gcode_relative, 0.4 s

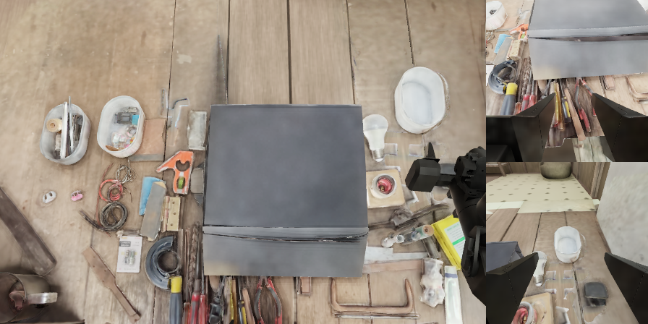R 509 -260 187, 90 -8 -44, -9 -100 -1, 86. L 193 126 135, 71 -5 -70, -8 -100 -1, 44. Camera 272 95 895, 29 5 -96, 1 -100 -5

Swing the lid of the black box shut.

M2
